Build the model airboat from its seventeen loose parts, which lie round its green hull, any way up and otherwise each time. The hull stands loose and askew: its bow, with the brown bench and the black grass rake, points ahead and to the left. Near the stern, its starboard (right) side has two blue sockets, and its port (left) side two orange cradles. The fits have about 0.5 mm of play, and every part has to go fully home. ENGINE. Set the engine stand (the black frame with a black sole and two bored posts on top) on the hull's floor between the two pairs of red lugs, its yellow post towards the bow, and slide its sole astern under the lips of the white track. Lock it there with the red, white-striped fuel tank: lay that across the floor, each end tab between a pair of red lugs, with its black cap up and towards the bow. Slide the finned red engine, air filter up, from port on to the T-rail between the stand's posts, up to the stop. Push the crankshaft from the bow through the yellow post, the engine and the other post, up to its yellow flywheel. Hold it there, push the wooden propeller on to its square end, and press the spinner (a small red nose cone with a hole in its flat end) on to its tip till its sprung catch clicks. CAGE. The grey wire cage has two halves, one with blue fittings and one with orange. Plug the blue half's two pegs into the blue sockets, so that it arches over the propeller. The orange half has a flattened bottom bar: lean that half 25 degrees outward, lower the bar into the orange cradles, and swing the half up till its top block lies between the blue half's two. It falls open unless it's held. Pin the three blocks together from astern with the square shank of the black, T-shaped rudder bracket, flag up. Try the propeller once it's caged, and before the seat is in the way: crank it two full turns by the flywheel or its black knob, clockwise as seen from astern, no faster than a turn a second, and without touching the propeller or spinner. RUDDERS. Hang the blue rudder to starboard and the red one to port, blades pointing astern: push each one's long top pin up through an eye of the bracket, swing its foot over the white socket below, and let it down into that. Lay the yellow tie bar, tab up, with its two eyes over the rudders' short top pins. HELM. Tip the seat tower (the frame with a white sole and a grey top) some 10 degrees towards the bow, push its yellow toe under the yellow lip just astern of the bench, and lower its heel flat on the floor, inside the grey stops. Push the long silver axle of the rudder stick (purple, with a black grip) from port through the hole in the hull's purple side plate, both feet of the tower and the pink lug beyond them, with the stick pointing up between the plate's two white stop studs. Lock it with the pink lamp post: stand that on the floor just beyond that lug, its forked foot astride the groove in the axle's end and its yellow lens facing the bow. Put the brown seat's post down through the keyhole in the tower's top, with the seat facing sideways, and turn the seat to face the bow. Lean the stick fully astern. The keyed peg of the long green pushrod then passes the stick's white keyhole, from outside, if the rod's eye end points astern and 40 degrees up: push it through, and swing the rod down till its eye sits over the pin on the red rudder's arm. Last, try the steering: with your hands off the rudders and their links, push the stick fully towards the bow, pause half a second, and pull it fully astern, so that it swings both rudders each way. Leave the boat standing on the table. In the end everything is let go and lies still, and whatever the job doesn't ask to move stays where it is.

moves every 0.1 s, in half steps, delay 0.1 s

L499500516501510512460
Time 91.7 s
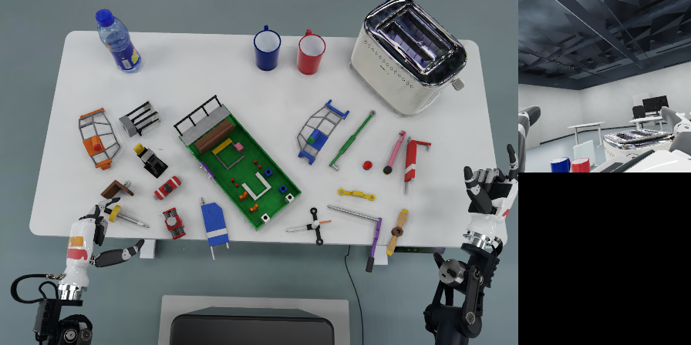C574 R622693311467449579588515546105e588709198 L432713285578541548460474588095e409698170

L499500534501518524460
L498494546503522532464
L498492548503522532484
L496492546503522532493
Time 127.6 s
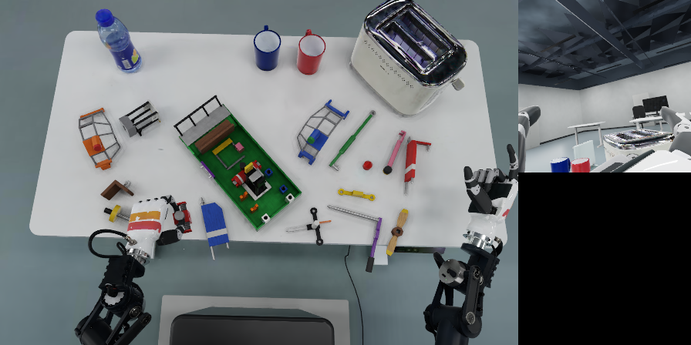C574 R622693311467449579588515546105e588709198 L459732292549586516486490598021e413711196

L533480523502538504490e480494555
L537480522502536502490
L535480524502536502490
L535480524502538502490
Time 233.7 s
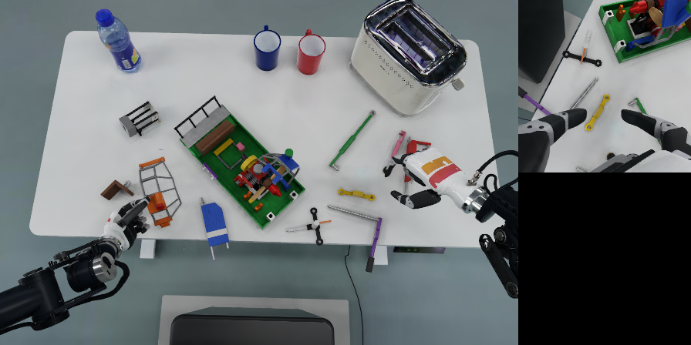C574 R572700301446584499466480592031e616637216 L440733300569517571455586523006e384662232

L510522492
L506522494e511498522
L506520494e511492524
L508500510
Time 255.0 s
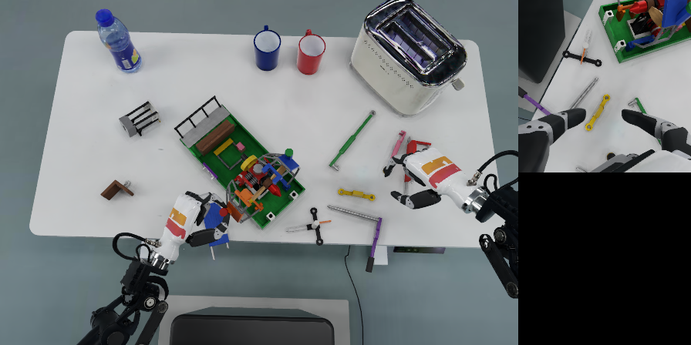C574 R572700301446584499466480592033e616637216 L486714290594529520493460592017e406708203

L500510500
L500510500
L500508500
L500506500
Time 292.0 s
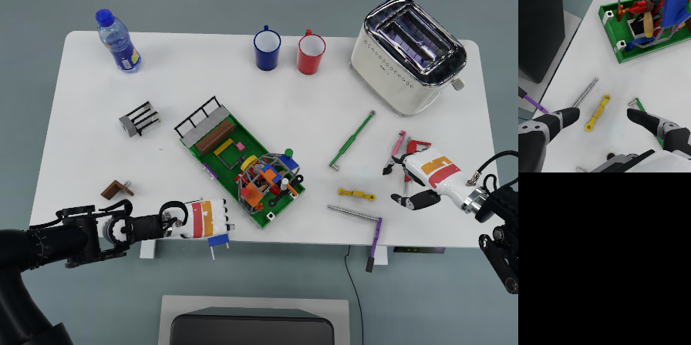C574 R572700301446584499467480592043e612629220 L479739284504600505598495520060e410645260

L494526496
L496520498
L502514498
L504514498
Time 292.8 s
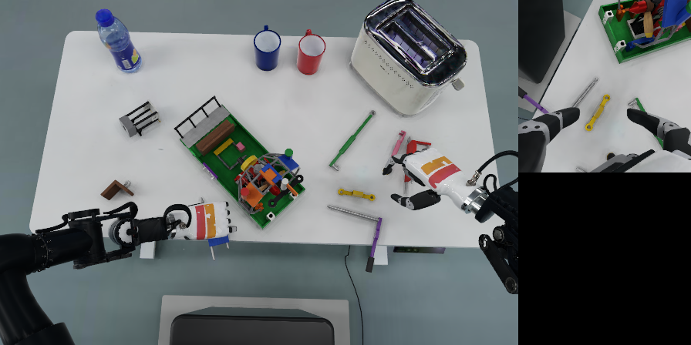C574 R572700301446584499467480592043e612629220 L479745284504600504598495521060e408652259

hold
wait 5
L502514504500500506500
L504528506501500512500
L508534502500500508500
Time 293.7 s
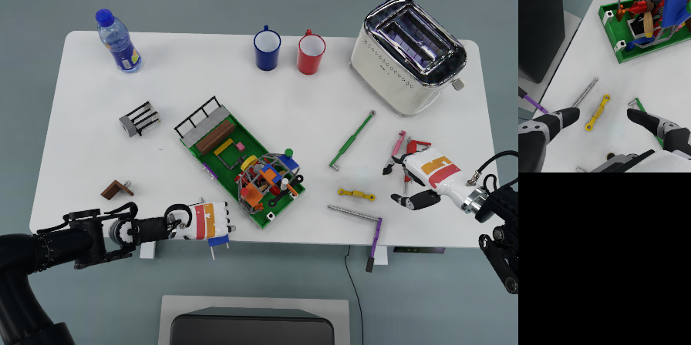C574 R572700301446584499467480592043e612629220 L478746285501600504598498522060e408653259

L506532498
L502524496
L502514496e496518496
L502508496e494514496
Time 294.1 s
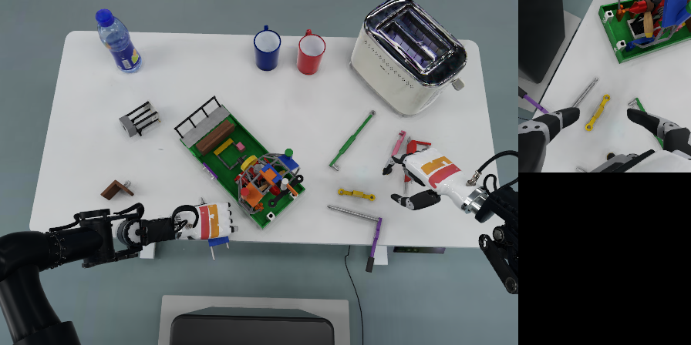C574 R572700301446584499467480592043e612629220 L480751285499600505598500521060e410657261

L496508496
L496506498498500500460
L498504498500500500460
L500502498500500500460
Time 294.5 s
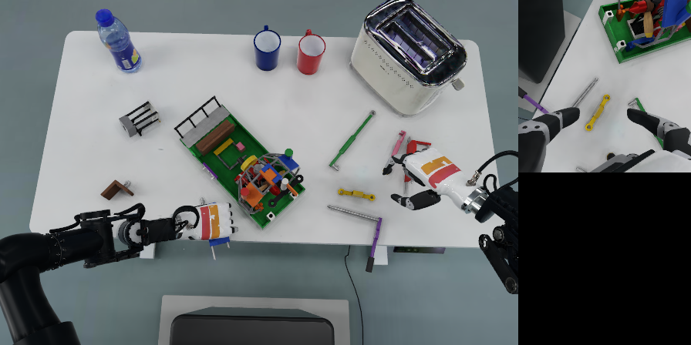C574 R572700301446584499467480592043e612629220 L479752285499600504598500521049e410658260

L500502498500500500460
L500502498498500500460
L500490496
L500476498
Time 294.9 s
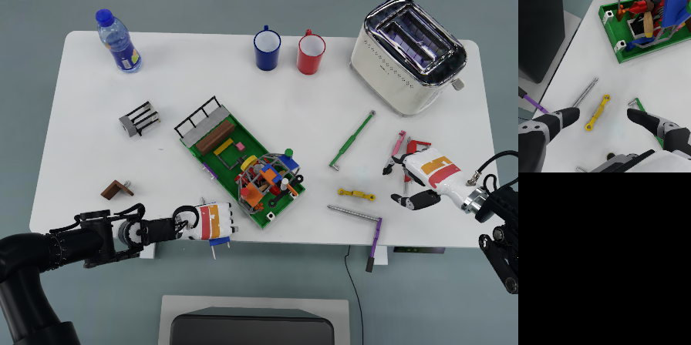C574 R572700301446584499467480592043e612629220 L479752285499600504598500522049e409657260

L500456500
L500446504502500500470
L500460508
L500500500500500500500
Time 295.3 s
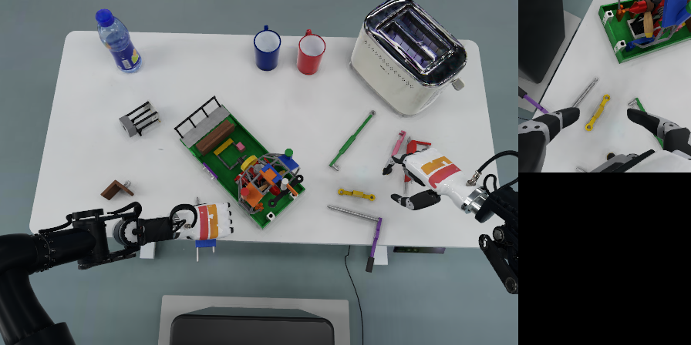C574 R572700301446584499467480592043e612629220 L479744284499600504598500522000e408653259

L500500500
L502496500
L502492502
L502496502
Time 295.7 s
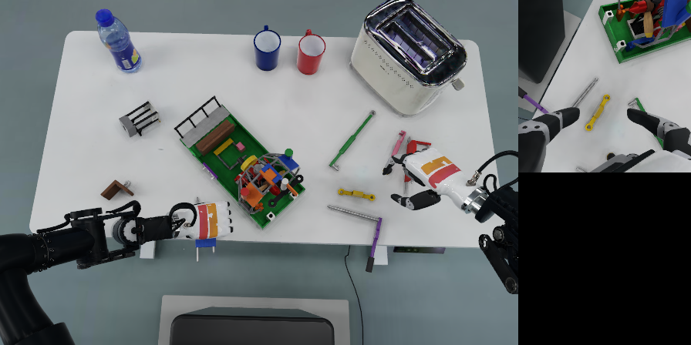C574 R572700301446584499467480592043e612629220 L479745284499600503598501522000e408653259

L502496502
L502496502
L502496502502500500540
L500498502502500500540
L500498502502500500540
L500500502500500500532
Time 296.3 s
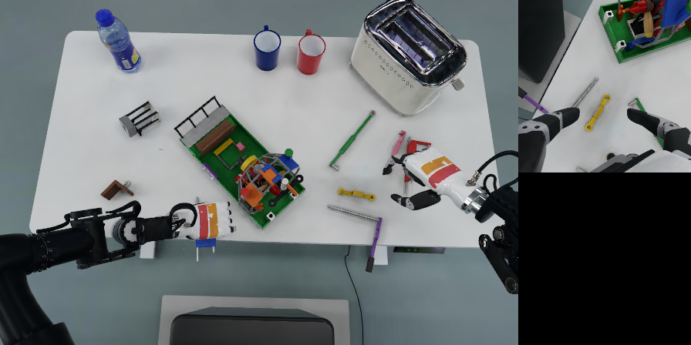C574 R572700301446584499467480592044e612629220 L479744284499600503598501522040e408652259

L500500500500500500522
L500500500500500500510
hold
hold
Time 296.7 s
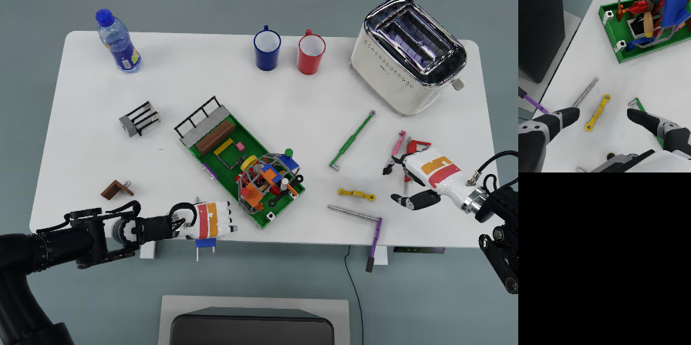C574 R572700301446584499467480592044e612629220 L479744284499600503598501522059e407652259

hold
L500484500
L502470500
L495470514494492494500
L489480528488484491500
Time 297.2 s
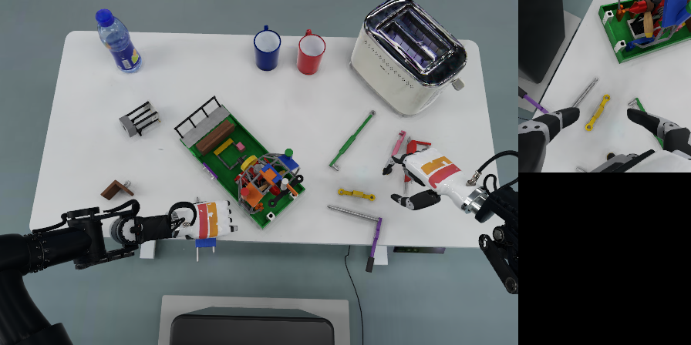C574 R572700301446584499467480592044e612629220 L479740285500600501597499523059e407651258

L482500539485478489505
L483516533485480489505
L483522525486482493500
L491516512492490496500
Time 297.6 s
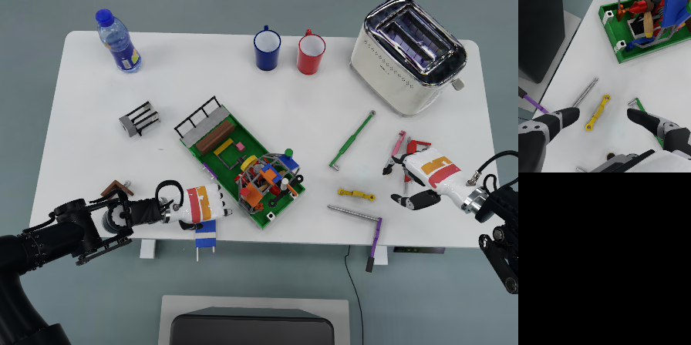C574 R572700301446584499467480592044e612629220 L476741292508599492593495537061e405653258

L494512508494494496500
L496512510492492494500
L495512512492492496500
L496512506494494496500
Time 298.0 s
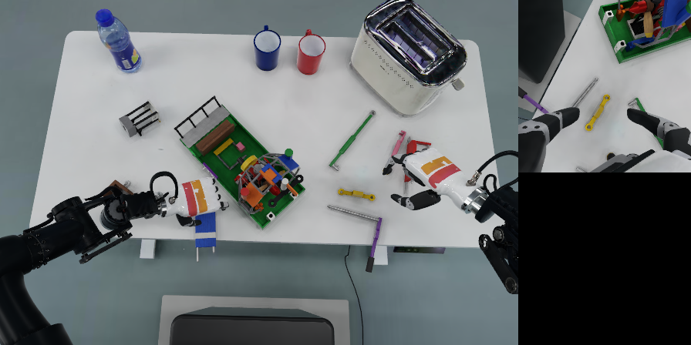C574 R572700301446584499467480592044e612629220 L475742295512599488590494542061e405655258

L496510506494494496500
L496510506494494496500
L496510508494494498500
L498510504494496498500
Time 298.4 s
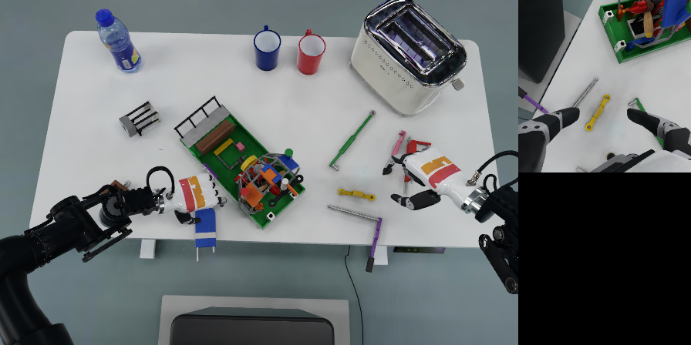C574 R572700301446584499467480592044e612629220 L474744297515598485588494547061e406657258

L500506502
L500504498
hold
hold
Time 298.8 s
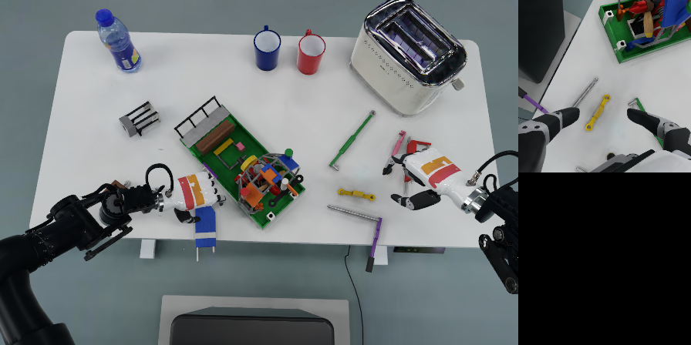C574 R572700301446584499467480592044e612629220 L474744297515597484588494547061e406658258

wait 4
L498502490514506505500
L495502480526512511500
L493496476531512513500
L491492482533512513500
L494492490520506507500
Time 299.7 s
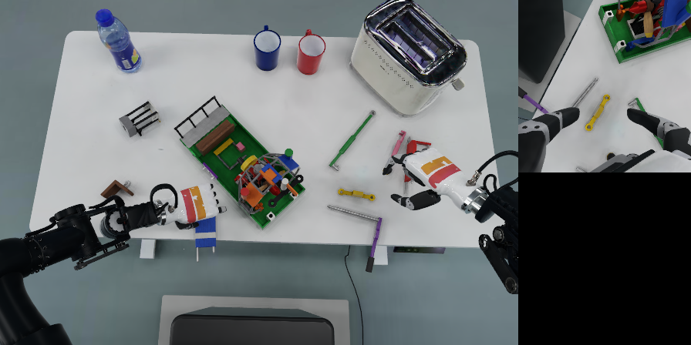C574 R572700301446584499467480592044e612629220 L473746293507600500592494539061e404656257

L496494490516504505500e483500489
L492498490520508509500e483502487
L491502482516506509500
L492502490510502506500
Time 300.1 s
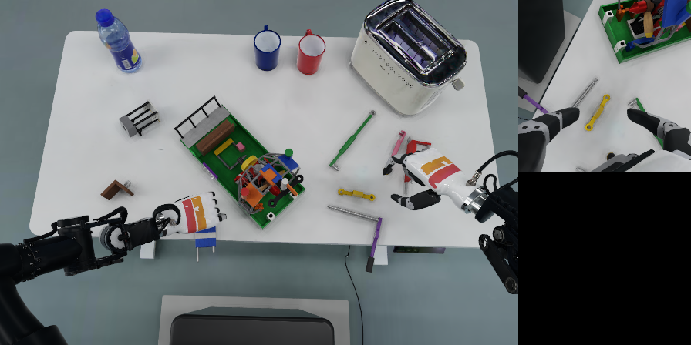C574 R572700301446584499467480592044e612629220 L472745290501599515594494532061e402655255

L494500492510504504500
L492500492514504505500
L493502486514504507500
L493502486514506507500
